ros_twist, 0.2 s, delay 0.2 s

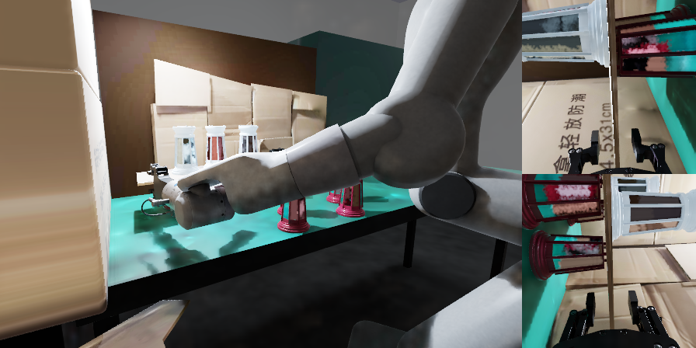R 512 -130 106, 61 80 0, 0 0 100, 37. L 610 299 106, 91 -43 0, 0 0 -100, 36. Camera 93 774 252, 43 -88 -19, -90 -44 0

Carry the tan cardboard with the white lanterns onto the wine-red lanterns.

right_twist: {linear: {x: 0.011, y: 0.018, z: -0.005}, angular: {x: 0.00, y: 0.00, z: 0.00}}
right_gripper: {position: 0.036}
left_twist: {linear: {x: 0.025, y: -0.011, z: -0.001}, angular: {x: 0.00, y: 0.00, z: 0.00}}
left_gripper: {position: 0.036}
